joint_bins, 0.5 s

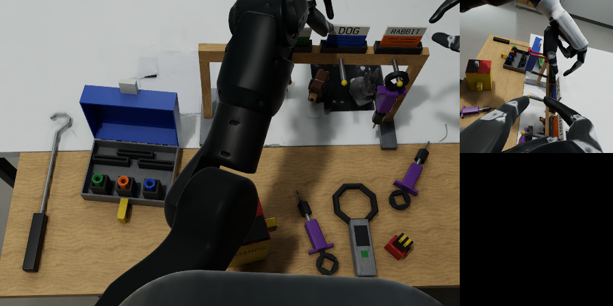R joints -59 -50 17 20 22 17 34, 566 -219 358, 1 88 -48, 97 12 23, 17, tips 8 109 156, 7 147 173, 0 109 113, -18 110 112, -34 114 112. L joints -92 -13 30 53 96 16 -56, 624 -93 295, 3 -63 -77, 100 -3 6, 15, tips 15 98 166, 16 138 172, 13 100 115, 31 105 113, 47 106 109. Camera 103 25 872, 45 3 -89, 7 -100 0

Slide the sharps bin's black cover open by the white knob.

141 105 128 72 130 120 108 66 128 127 128 128 129 128 128 128 128 128 128 128 128 128 128 137 128 111 106 130 88 126 69 128 127 128 128 129 128 128 128 128 128 128 128 128 128 128
